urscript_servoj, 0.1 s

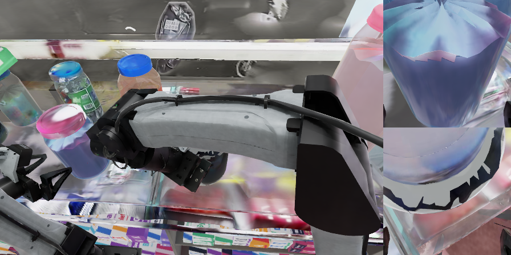R joints 71 113 98 -83 32 106, 196 47 153, 46 -29 -84, -54 -84 -1, 97. L joints 77 97 45 -61 69 115, 197 406 111, 87 -35 -33, -37 -93 0, 98. Camera -82 -5 568, 68 9 -72, 8 -100 -4
servoj([1.2403, 1.9807, 1.7151, -1.4553, 0.5633, 1.8586]) # right
rq_move(3) # right
servoj([1.3389, 1.6966, 0.7773, -1.0563, 1.1982, 1.9991]) # left
rq_move(0) # left

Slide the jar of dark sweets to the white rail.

servoj([1.2550, 2.0430, 1.7376, -1.4176, 0.5436, 1.8435]) # right
rq_move(1) # right
